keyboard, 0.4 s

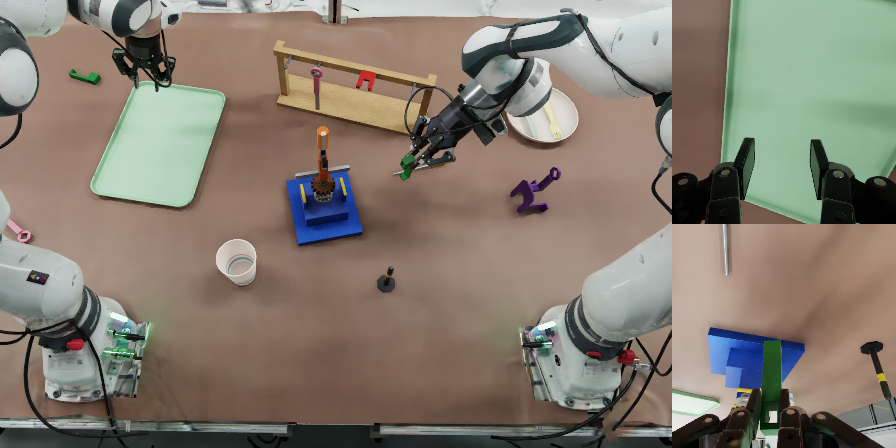R 189 934 618, -64 70 -32, 48 4 -88, 17. L -450 942 838, -24 97 -8, 97 24 4, 41. Camera 1100, 2 90 44, 100 -2 0

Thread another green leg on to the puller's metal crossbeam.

R> a54 f5 s9 e9 l1 x17 L> a90 f36 w52 i17 q23 j5
